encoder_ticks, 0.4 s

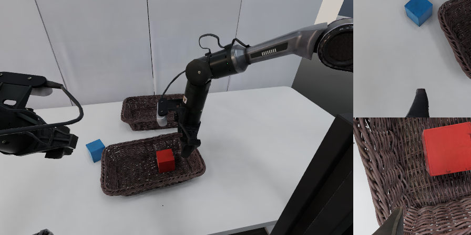R joints 46 113 -82 3 54 -37, 281 1 122, 3 17 -98, 99 -15 0, 99. L joints 11 38 -35 -14 58 33, 182 293 254, 56 -9 -82, -28 -96 -8, 71. Camera -146 114 517, 80 -18 -58, -21 -98 0
2566,3333,1118,2079,2663,1623,99,2173,2486,1649,1886,2713,2421,71

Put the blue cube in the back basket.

2521,3206,1264,2054,2624,1736,99,2205,2789,1549,1786,2679,2695,70
